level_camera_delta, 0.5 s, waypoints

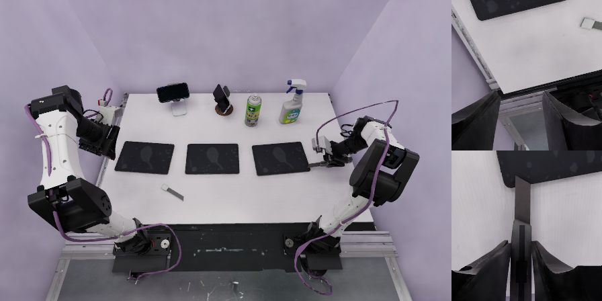R 427 792 423, -41 91 8, 9 -5 100, 23. L -400 626 367, 8 97 24, 96 -1 -28, 45. Camera 857, 0 86 52, 100 0 0

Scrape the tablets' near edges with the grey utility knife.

R476495503500500500477 L500500500500500500501
